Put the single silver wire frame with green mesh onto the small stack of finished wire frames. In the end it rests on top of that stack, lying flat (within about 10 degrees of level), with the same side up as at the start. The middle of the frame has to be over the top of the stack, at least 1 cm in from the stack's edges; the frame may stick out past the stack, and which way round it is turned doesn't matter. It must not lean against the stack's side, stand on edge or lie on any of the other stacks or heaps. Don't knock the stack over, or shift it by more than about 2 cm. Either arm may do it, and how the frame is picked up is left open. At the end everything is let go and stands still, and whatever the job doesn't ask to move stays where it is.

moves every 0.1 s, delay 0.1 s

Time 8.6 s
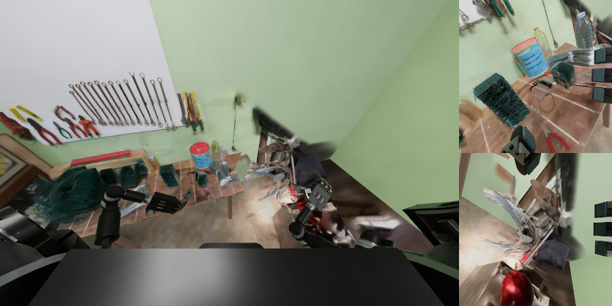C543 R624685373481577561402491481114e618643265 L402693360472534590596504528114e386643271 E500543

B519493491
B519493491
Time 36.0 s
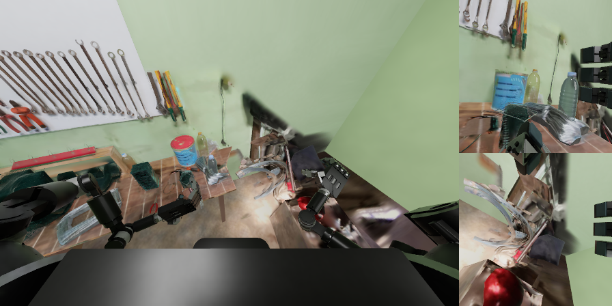C543 R623647373480577561402490481114e634640259 L436667351468514594564430532088e362602322 E500543

hold
hold
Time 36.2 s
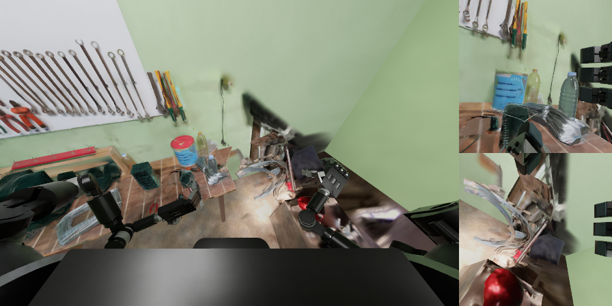C543 R623647373480577561402490481114e634640259 L436667351468514594564430532088e362602322 E500543

hold
hold
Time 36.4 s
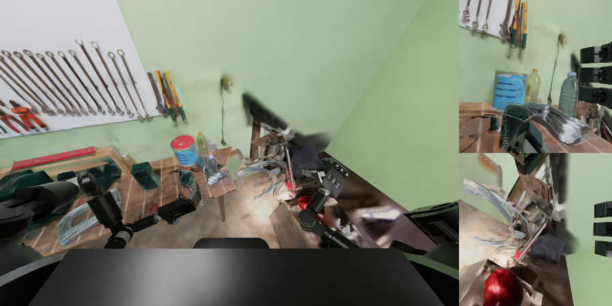C543 R623647373480577561402490481114e634640259 L436667351468514594564430532088e362602322 E500543

done
